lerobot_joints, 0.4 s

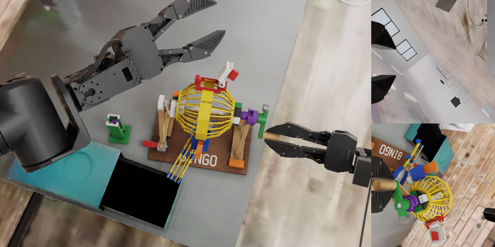R joints 11 -49 -3 -112 -19 -15 57, 417 -155 177, 33 90 -29, 85 -15 50, 17. L joints -140 50 -133 -117 -108 6 -2, 540 -8 447, 51 -85 -13, 70 32 63, 45. Camera 154 42 1013, 33 0 -94, -1 -100 0
{"right_j1.pos": 11.3, "right_j2.pos": -49.4, "right_j3.pos": -3.1, "right_j4.pos": -111.7, "right_j5.pos": -18.5, "right_j6.pos": -15.2, "right_j7.pos": 57.3, "right_grip.pos": 16, "left_j1.pos": -140.4, "left_j2.pos": 49.8, "left_j3.pos": -132.6, "left_j4.pos": -117.0, "left_j5.pos": -107.8, "left_j6.pos": 6.3, "left_j7.pos": -2.2, "left_grip.pos": 42}

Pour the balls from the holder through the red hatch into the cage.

{"right_j1.pos": 11.3, "right_j2.pos": -49.4, "right_j3.pos": -3.1, "right_j4.pos": -111.7, "right_j5.pos": -18.5, "right_j6.pos": -15.2, "right_j7.pos": 57.3, "right_grip.pos": 10, "left_j1.pos": -140.1, "left_j2.pos": 54.2, "left_j3.pos": -130.7, "left_j4.pos": -120.7, "left_j5.pos": -84.7, "left_j6.pos": 4.2, "left_j7.pos": -18.9, "left_grip.pos": 43}
